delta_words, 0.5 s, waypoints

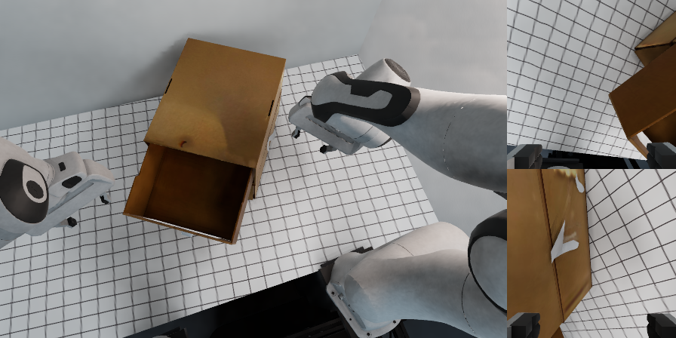R 152 765 374, -48 87 -14, 86 43 -29, 78. L -371 701 172, 26 96 -12, 82 -15 56, 77. Camera 998, 0 93 36, 100 0 0

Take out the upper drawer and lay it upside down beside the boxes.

R left 26 down 91 near 10 tipnear 14 cw 36 tipright 1 L right 1 down 51 away 48 tipnear 10 ccw 11 tipright 15 open 1
